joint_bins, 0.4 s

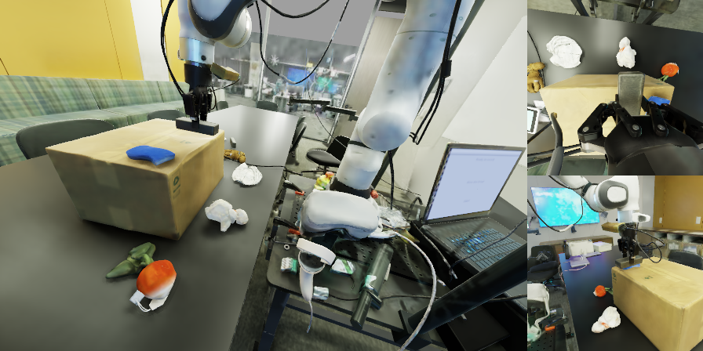R joints -10 0 17 -124 4 126 -3, 531 78 357, 1 2 -100, -14 99 2, 51. Camera 194 565 512, 17 -86 -49, -95 -27 15

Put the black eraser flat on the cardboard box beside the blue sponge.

136 161 126 162 116 127 134 32
